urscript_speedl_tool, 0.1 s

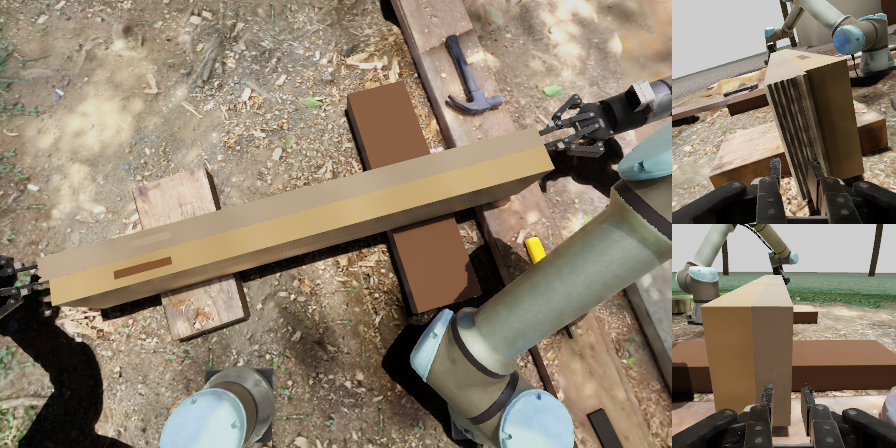R 426 720 356, -93 27 -25, -26 0 97, 26. L -561 716 78, 92 27 28, 21 27 -94, 26. Camera 858, 0 97 24, 100 0 0

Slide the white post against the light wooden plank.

speedl(in_tool([0.094, -0.079, -0.058, 0.02, -0.29, -0.03]), a=5) # right
rq_move(80) # right
speedl(in_tool([0.097, 0.069, -0.055, -0.11, -0.26, -0.70]), a=5) # left
rq_move(80) # left
